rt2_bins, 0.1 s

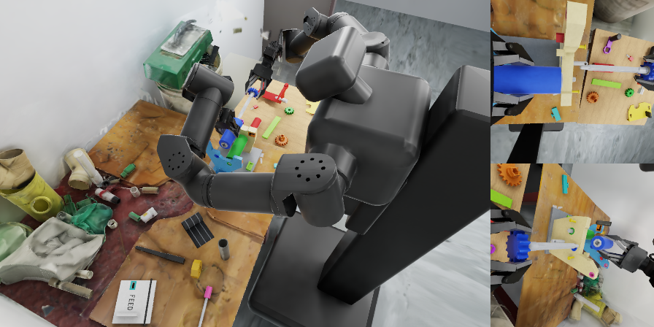R 398 -343 159, 6 87 -48, 97 7 24, 44. L 361 -80 205, -24 -28 -93, -96 -7 26, 44. Camera -1 540 1028, 25 -52 -82, -90 -44 0

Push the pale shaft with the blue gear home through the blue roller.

0 129 128 125 128 128 128 255 128 128 128 128 128 128 255
